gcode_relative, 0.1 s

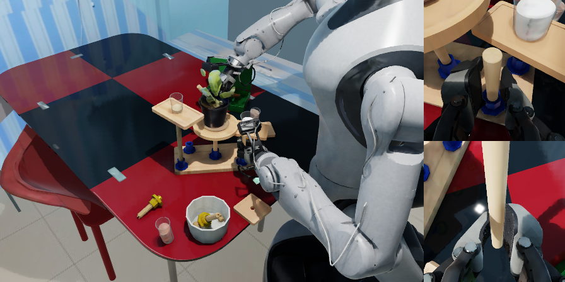R 385 -377 116, 52 53 -67, 57 -80 -19, 14. L 263 -133 100, 39 -88 -28, -91 -41 2, 15. Camera 308 780 851, 5 -77 -63, -100 -7 0

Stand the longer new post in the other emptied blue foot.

T1 G91 G1 X8.5 Y21.8 Z1.4 A2.5 B-4.9 C4.0 S0.0
T2 G91 G1 X0.0 Y0.0 Z0.0 A0.0 B0.0 C0.0 S0.0
